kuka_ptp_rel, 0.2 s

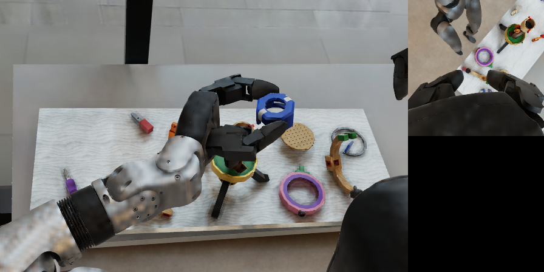R joints -60 -82 34 12 22 -12 44, 303 -187 295, -22 40 -89, 74 67 12, 33, tips -21 78 124, -19 118 116, -53 60 56. L joints -43 69 -40 -40 -103 7 43, 268 17 317, 0 -97 25, 100 -1 -6, 45, tips 4 55 129, 4 109 133, 42 40 58. Camera -135 202 780, 61 -16 -78, -8 -99 14

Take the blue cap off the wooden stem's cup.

R: PTP_REL {A1 0.17, A2 -0.17, A3 -0.10, A4 -0.03, A5 0.40, A6 0.05, A7 0.02}
R: GRIP(38.0)
L: PTP_REL {A1 -2.91, A2 -10.41, A3 -4.52, A4 4.47, A5 5.34, A6 -0.10, A7 0.29}
L: GRIP(0.0)
